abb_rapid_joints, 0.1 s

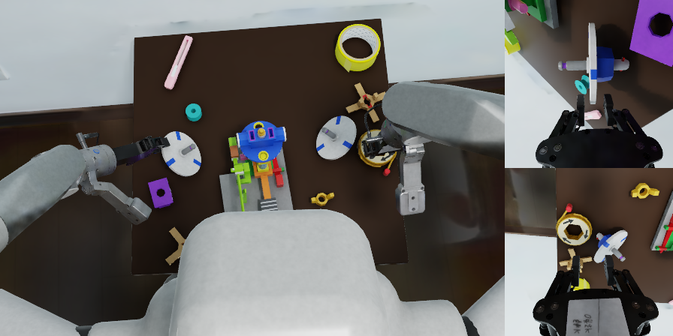R joints 96 51 -128 -107 -37 -31 47, 360 -226 193, 9 -1 -100, -15 99 -2, 29. L joints -40 53 87 -73 59 -20 10, 420 202 76, 40 -61 -68, -16 68 -71, 23. Camera 10 23 1291, 28 -1 -96, -3 -100 0
T_ROB_R: MoveAbsJ [95.7,51.2,-127.6,-106.6,-37.1,-31.2,47.3], vmax, fine, tool0;
T_ROB_R: g_MoveTo 29.0;
T_ROB_L: MoveAbsJ [-40.2,53.0,86.9,-72.7,58.9,-20.1,9.8], vmax, fine, tool0;
T_ROB_L: g_MoveTo 22.6;

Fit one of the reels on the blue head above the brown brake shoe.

T_ROB_R: g_MoveTo 29.5;
T_ROB_L: MoveAbsJ [-40.3,51.0,86.9,-70.6,59.1,-20.1,10.0], vmax, fine, tool0;
T_ROB_L: g_MoveTo 21.7;
